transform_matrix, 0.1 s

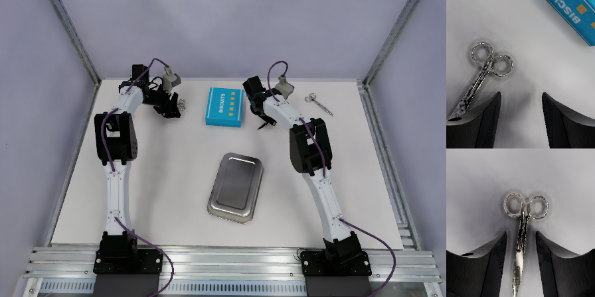R 553 -167 19, 52 -50 -69, -69 -72 0, 34. L 572 222 30, 35 -67 -65, -79 -59 18, 48. Camera -180 18 965, 52 1 -85, 1 -100 -1
right matrix: 0.502 -0.693 0.518 0.553 -0.478 -0.721 -0.501 -0.167 0.721 0.003 -0.693 0.019; gripper: 0.034
left matrix: 0.504 -0.788 0.354 0.572 -0.451 -0.590 -0.670 0.222 0.736 0.179 -0.653 0.030; gripper: 0.048

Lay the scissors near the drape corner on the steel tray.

right matrix: 0.520 -0.693 0.500 0.549 -0.486 -0.721 -0.494 -0.166 0.702 0.014 -0.712 0.013; gripper: 0.035
left matrix: 0.421 -0.793 0.441 0.597 -0.457 -0.605 -0.652 0.234 0.784 0.072 -0.617 0.047; gripper: 0.047
